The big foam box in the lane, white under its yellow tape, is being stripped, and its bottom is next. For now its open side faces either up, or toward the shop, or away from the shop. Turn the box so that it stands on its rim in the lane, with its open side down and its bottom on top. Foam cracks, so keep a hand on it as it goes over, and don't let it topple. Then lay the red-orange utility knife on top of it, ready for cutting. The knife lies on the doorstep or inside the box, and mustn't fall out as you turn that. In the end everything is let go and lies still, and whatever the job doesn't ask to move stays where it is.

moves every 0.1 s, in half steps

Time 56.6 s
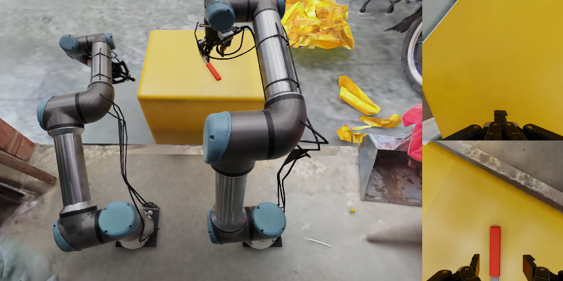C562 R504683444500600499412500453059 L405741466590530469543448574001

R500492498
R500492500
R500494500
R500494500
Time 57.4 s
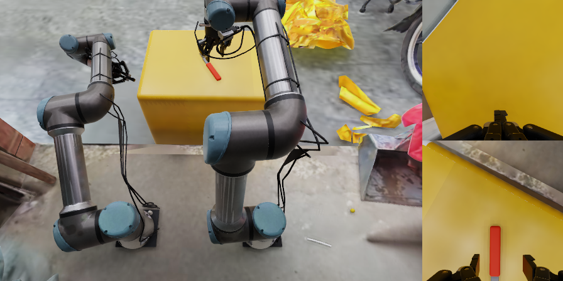C562 R504682444500600499412500453059 L405741466590530469543448574001

R500496500
R500496500
R500496500
R500496498
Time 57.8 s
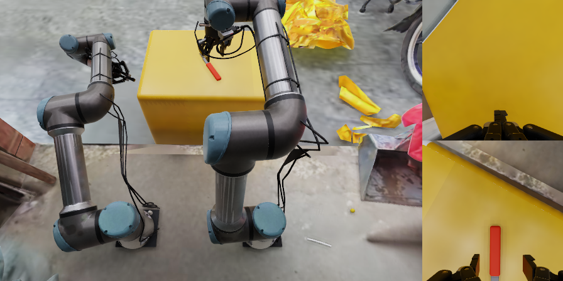C562 R504682444500600499412500453059 L405741466590530469543448574001

hold
hold
hold
hold
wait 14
done
